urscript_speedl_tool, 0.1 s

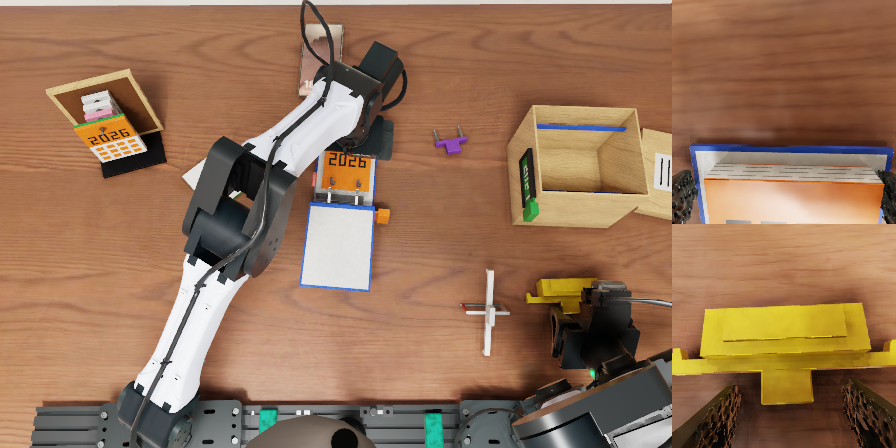R 370 867 164, -2 71 71, 100 -1 3, 58. L 20 864 449, -2 98 19, 100 4 -9, 92. Camera 883, 0 94 34, 100 0 0

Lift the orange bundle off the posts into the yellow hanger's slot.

speedl(in_tool([0.003, -0.001, -0.001, 0.00, 0.00, 0.00]), a=5) # right
rq_move(95) # right
speedl(in_tool([0.000, 0.000, 0.000, 0.00, 0.00, 0.00]), a=5) # left
rq_move(1) # left
